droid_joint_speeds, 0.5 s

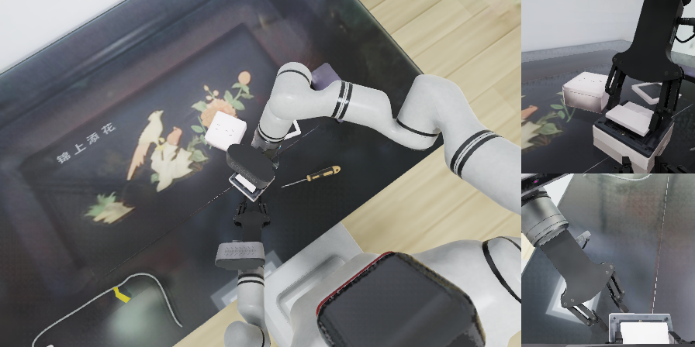R joints 59 110 -108 -57 -116 -82 112, 336 -7 64, -9 36 -93, 97 25 0, 57. L joints 25 -119 138 85 54 4 -56, 287 21 22, 71 -50 -49, -58 -82 0, 32. Camera 209 52 841, 15 -11 -98, -58 -81 0

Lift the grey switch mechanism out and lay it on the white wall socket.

[-0.01, 0.02, -0.01, 0.06, -0.01, 0.04, -0.04, 0.76, 0.00, 0.00, 0.00, 0.00, 0.00, 0.00, 0.00, 0.53]
